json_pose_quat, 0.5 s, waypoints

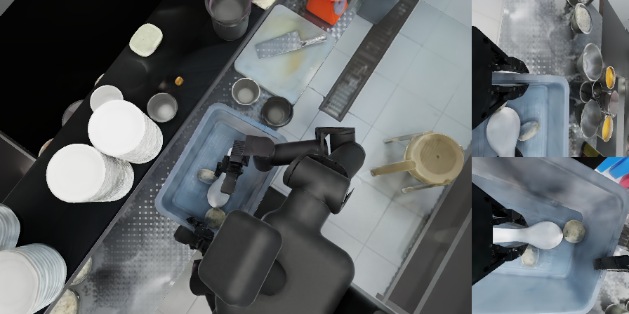R 234 -135 69, 6 33 -94, 94 30 16, 45. L 245 109 117, 58 6 -81, 9 -100 -1, 30. Camera 149 -95 1260, 8 -12 -99, -83 -56 0
{"right": {"position": [0.234, -0.135, 0.069], "rotation": [0.073, -0.571, -0.803, -0.154], "gripper": 0.045}, "left": {"position": [0.245, 0.109, 0.117], "rotation": [0.019, -0.951, -0.042, -0.305], "gripper": 0.030}}

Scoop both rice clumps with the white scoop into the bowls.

{"right": {"position": [0.257, -0.090, 0.083], "rotation": [0.005, -0.613, -0.778, -0.139], "gripper": 0.000}, "left": {"position": [0.244, 0.107, 0.117], "rotation": [0.016, -0.952, -0.042, -0.304], "gripper": 0.000}}
